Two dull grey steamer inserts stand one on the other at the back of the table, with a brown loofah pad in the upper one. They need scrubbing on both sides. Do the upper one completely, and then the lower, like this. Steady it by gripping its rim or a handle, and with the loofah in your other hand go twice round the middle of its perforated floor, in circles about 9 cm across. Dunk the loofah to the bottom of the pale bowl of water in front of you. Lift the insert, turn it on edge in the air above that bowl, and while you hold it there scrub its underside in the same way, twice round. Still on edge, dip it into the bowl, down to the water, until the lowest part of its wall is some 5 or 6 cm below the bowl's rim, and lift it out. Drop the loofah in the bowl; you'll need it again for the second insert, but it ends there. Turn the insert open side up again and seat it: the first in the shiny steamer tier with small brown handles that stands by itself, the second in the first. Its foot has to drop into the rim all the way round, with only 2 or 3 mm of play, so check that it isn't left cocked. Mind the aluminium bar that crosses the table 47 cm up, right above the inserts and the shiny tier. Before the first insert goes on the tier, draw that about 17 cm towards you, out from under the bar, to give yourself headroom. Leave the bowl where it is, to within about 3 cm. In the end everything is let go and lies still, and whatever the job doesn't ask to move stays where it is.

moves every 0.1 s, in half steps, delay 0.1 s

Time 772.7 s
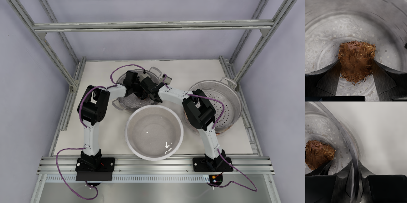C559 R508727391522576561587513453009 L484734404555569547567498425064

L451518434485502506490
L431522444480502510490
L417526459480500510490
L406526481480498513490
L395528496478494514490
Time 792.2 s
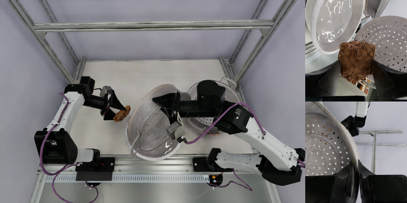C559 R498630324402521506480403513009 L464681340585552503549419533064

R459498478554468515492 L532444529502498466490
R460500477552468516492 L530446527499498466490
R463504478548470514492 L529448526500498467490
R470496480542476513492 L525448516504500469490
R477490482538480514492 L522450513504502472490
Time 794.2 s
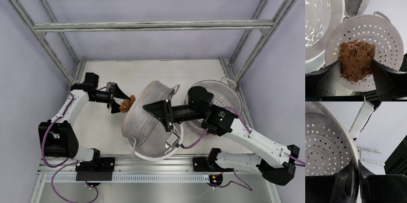C559 R491632319401512490490402481009 L470675349594533504528415544064

R499506506 L500488497
R499506506 L499496496
R499506506
R499506506 L499504498
R501506504 L500506500
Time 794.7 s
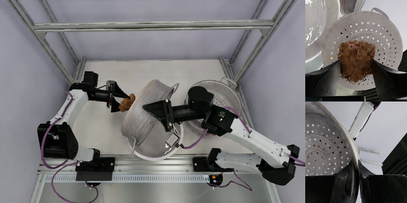C559 R491632319401513490490403479009 L471673349595532505527413541064

R500506503 L499506498
R501504502 L500506500
R501504502 L500506500
L500504500
L500504500
L500504500
L500504500
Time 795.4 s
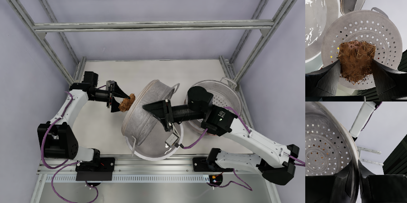C559 R491632320401513491489403480009 L471673348595532505527413541064

L498504501
L498504501
L498504501
L498504501
hold
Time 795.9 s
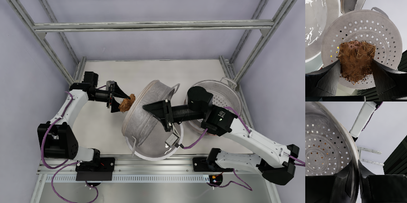C559 R491633320401514491488403480009 L471673348595532504528413542064

hold
hold
hold
L514510492
L527520482
L546532468
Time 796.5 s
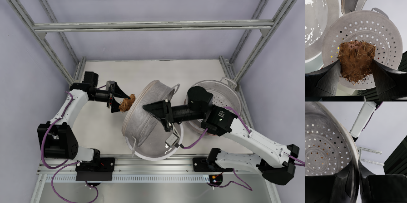C559 R491633320401514491488403481009 L471674348594533504528413541064

L560540460
L572532476
L579524496503494498490
L581508522505492496490
L581500532504490495490
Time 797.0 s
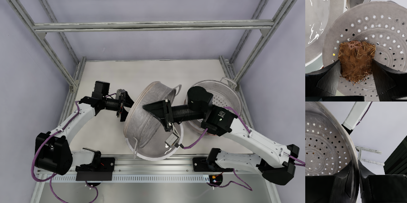C559 R491633320401514491488403481009 L483680338594534500531414541065

R500496500 L567480553504488495490
R499486498504498505491 L560464560502492493490
R498482494505496506491 L546438558502496493490
R496480495506496508491 L538410554507498492490
R496482495505496506491 L522398529507500492490
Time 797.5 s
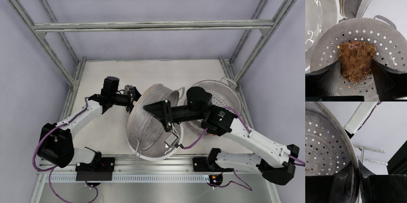C559 R491635321402516493485403483010 L493678347594535504530415543065

R499486496504496505491 L508402504
R499492496 L492412476496504495490
R499498496 L482414456496504495490
R499506496 L469424436498506494490
R500508500 L462428419501508492490
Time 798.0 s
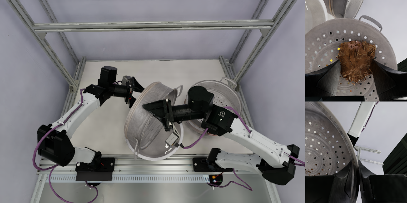C559 R491631319401512490490402481010 L493665350593537508530415543064

R500510507 L457450410503510490490
R500510510499506496491 L456476408501510492490
R500510510499506496491 L460516413497512492490
R500510510499506496491 L466550418492512493490
R502508509500506497491 L479574438491512494490
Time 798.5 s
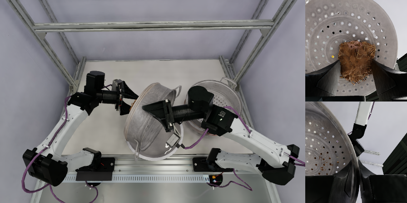C559 R491632318401512488490402481010 L484659337593535511528412539064

R502504509 L488582454494512495490
R502498509 L504580482498510494490
R500492507504504505491 L514578502502510493490
R501488504504502505491 L528566524507508492490
R500488500504500505491 L539560538506508491490
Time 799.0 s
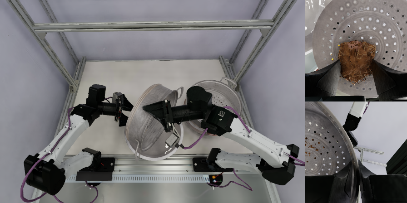C559 R491634320402516491486402483010 L482674331593536507529415544064

R500488497504498505491 L550540553504506492490
R500488493504496505491 L554526562505506494490
R498488491504494505491 L555496566505504494490
R498486491503494508491 L555468571508502494490
R498486491503494508491 L549434566512500493490
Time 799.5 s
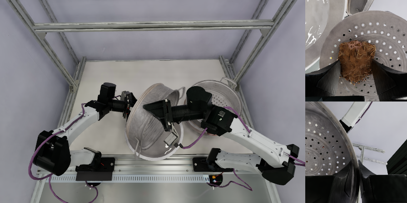C559 R491634321402516494485403482010 L490683342593536503531417546065

R498488491502494506491 L544414555514500492490
R499492488501494504491 L530404533510502493490
R499498488498494501491 L520402510502504493490
R498504491497494500491 L504410485496506495490
R496512495495496496491 L492416466494506495490
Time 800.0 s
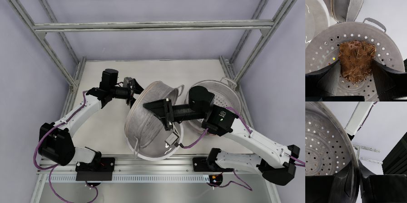C559 R491631320401512492490403479010 L494668351593535508529413540064

R496516498496498495491 L478426444494506495490
R495518504495500494491 L466426428498506494490
R497518510495504494491 L458438414501508492490
R498518514495508494491 L456456408503510490490
R498516514496508495491 L460492413501510492490
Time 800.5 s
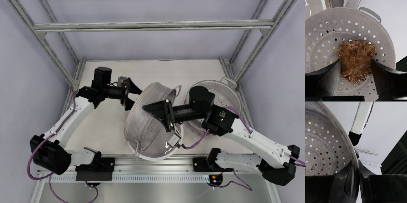C559 R491631318401511487492403479010 L488658342593536510529413541064

R501514514496508495491 L462530416495512494490
R502512513496508495491 L472564429492512496490
R502508513498508497491 L481578442491512494490
R503502510499506498491 L494584465494512495490
R502494506 L506582485500510493490
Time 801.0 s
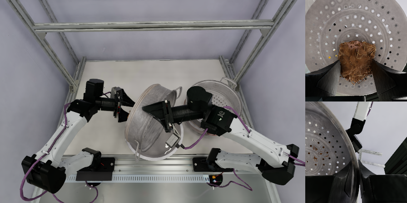C559 R491634319402515489488402482010 L482666332593536508529415543064

R502486503504502505491 L521570512504508492490
R502484499505500506491 L533564530507508492490
R500484497505498506491 L546548548504508492490
R500482493505496506491 L551538559504506492490
R500478490506494508491 L553514565505504494490
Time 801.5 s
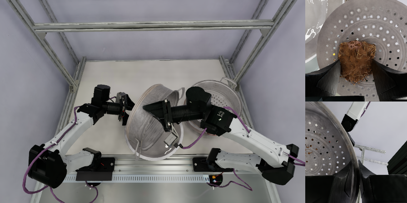C559 R491635321402517493484403484010 L486680336593535504530415544064

R499478488505494506491 L553490568508502494490
R500478490505494506491 L550454567510500493490
R500478490505494506491 L548426564514500492490
R500480490505494506491 L536408548511500492490
R500484490504494505491 L527402530507502492490
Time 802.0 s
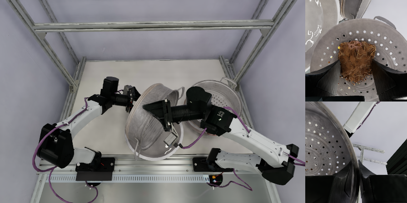C559 R491634321401515493486403482010 L493678347593535505530415543064

R500490490502494503491 L511406502501504494490
R500496493 L500410480496504495490
R499502496 L499436476495506496490
R497508500 L499452476496506495490
R498512504 L502460479500506493490
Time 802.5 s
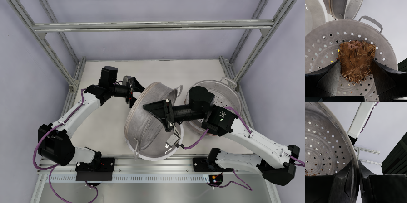C559 R491631319401512490490403479010 L494666350593536507530415543064

R498512507496504495491 L502464483503506490490
R498512507496504495491 L504466485506506491490
R497512510496504495491 L505464486506506491490
R498512511496506495491 L505466486506506491490
R500512510496506495491 L503470488506506491490
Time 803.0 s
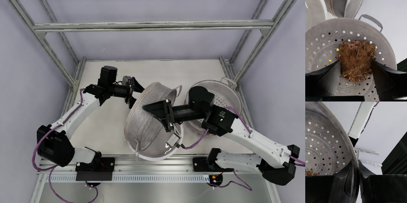C559 R491631318401512489491403479010 L493665349593536507530415543064

R498514507496504495491 L504476489504506492490
R499514508496504495491 L504482489502506493490
R498514507496504495491 L506484491502506493490
R499514506496504495491 L506484491502506493490
R499512506 L506484491502508493490
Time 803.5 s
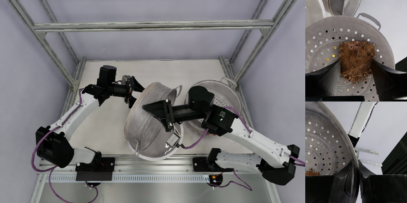C559 R491631319401512490490403480010 L493663349593535507529414543064

R501508504 L503488490502506493490
R500506503 L504492492502506496490
R498504501 L502496493
R498504501 L502500493
L501502494
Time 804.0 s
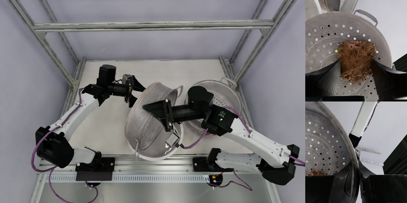C559 R491632319401513491489403480010 L494661349594533506528413541064

L502502496
hold
hold
L486502508
L473502518
R500518503 L448504534
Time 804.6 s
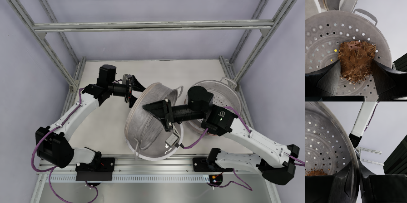C559 R491632320401513491489403481010 L493661348595532505527413540064

R500534503501500502491 L430512550
R501536502 L435532553493494508490
R503550498 L432552563488488514490
R506550495505500506491 L433562560486488518490
R510548493507500512491 L447558552486488518490
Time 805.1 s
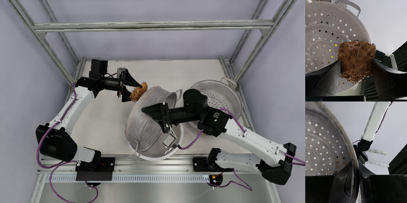C559 R489642321402517491485403483010 L485654352597525500524409534064

R513540490507500512491 L458558541488486517490
R514520492508500514491 L474560525486488518490
R513502490509498516491 L480556523486486518490
R512492489510498517491 L479556526486486518490
R512492489509498516491 L479554528486484518490
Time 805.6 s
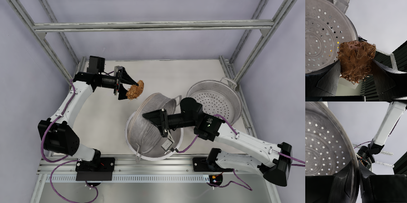C559 R489654322402518493483403484010 L482655354597526499524409534064

R513490488507498512491 L482552529488484517490
R512492489506498511491 L485546526489486516490
R513492488506496511491 L493536518492490513490
R513496488506496511491 L496528508494494509490
R513500488504496509491 L498518504496496505490
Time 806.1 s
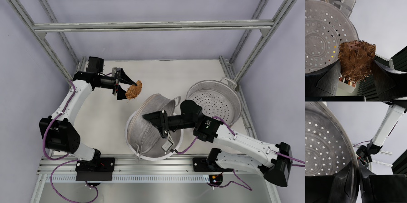C559 R489657322402516493485403482010 L479659357595531503527412540064

R513496488504498509491 L498510501
R513488488504498509491
R513482488506498511491
R512480489506496511491 L500494500
R512480489506496511491 L500494500
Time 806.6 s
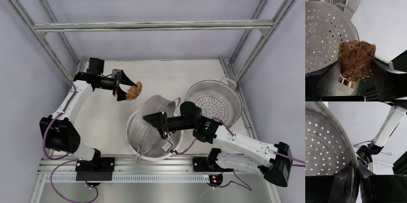C559 R489659322402516493485403482010 L479662357594533504529414542064

R512482489504496509491 L502496499
R512486489503498508491 L502496499
R508488491504498505491 L502496499
R504494495 L502494499
L502492499
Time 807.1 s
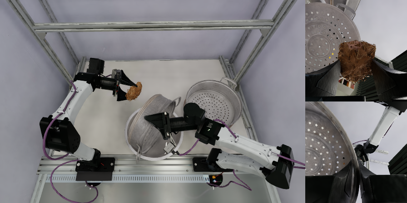C559 R491656320401512493490403480010 L479662358594533504529414542064

R497506500 L502494499
R497506500 L502494499
R498506501 L500494497
R498506501 L500494497
R498506501 L500496497
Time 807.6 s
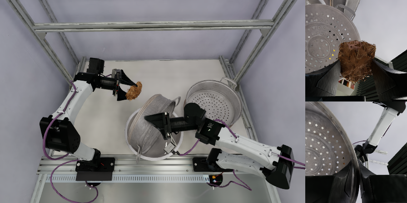C559 R491656320401511492490403479010 L479662358594533504528414542064

R498504501 L500496497
R498504501 L500496497
R498504501 L500496497
R498504501 L500496497
R498504501 L500496497
R498504501
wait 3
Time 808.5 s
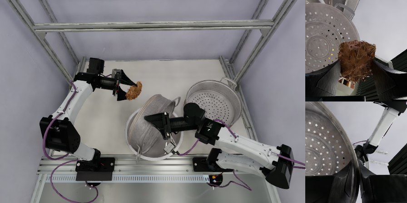C559 R491656320401512492490403480010 L479662358594533504528413541064

hold
R500476500 L496504501508500504490
R500452500 L492512503515502506490
R503422500 L488520504524502512490
R507390502500502503491 L484528505529502516490
R510378503501504504491 L480532507530502520490
R516384505498508501491 L479538506535502524490
R523400510493514498491 L482542503538504527490
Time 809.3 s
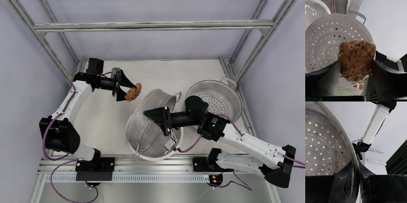C559 R491640320401511492491403479010 L478664357593536506533410528064

R524430512490514493491 L485538504534504525490
R532436519486520491491 L488542497538506527490
R538436521482524489491 L491548492540508530490
R533452520483522490491 L492544493530506527490
R542448523484526492491 L496550488532510529490
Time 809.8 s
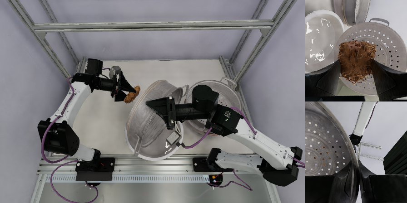C559 R494627322401514499487402483010 L476668357590543511543410508064

R549452526481530492491 L499556488534512532490
R558452531477536490491 L500566483538514537490
R566448535477540490491 L502568479542516539490
R572458536476544491491 L500564483546516538490
R575472537473546488491 L500564487548518537490
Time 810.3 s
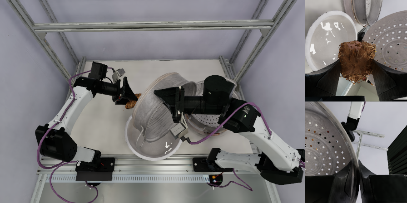C559 R504614327403518517481402492010 L477675351583555512556419483064

R576488538470546487491 L502564493549518538490
R578496537469548486491 L504566495549518538490
R580504537470548487491 L505566496549516538490
R582506533470548487491 L503564498550516537490
R581512532472548489491 L506564501552516536490
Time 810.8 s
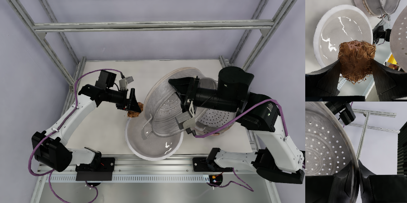C559 R514610332410525535476403506010 L480683345575565514564435459064

R581514532472548489491 L508564504552516536490
R578522527472546489491 L512566506552516536490
R576526525472546489491 L515568506554516535490
R571534522473542488491 L522572509554516535490
R567538520473540488491 L527574510554516532490
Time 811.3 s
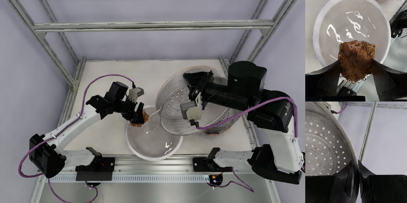C559 R526609336422534552474406522010 L483694338566573519564459435064

R554540515476532491491 L535576514552512529490
R543536510480526493491 L541578514548510524490
R529532506484520495491 L542574519544506522490
R522524503486516498491 L545578524538502517490
R520520503489512498491 L546582525532500513490
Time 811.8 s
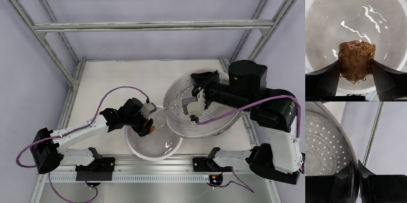C559 R532612339430541559473409531009 L491708332558577525556484419064

R517518502489512498491 L545580524530498510490
R516518501489510498491 L534560525525496506490
R514518499489510498491 L525550526522494503490
R512516499490508497491 L516544531520492500490
R510512500493506498491 L512548529517492500490
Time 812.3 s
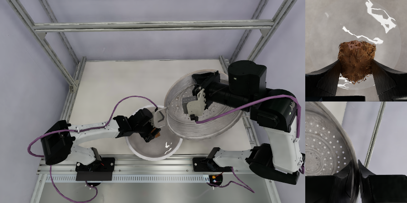C559 R533613339432543560474410535009 L496720331556578529553493416064

R506504501 L507550522514494502490
L507538522512494503490
L507528522513494500490
L506526521511494502490
L502530519511494502490
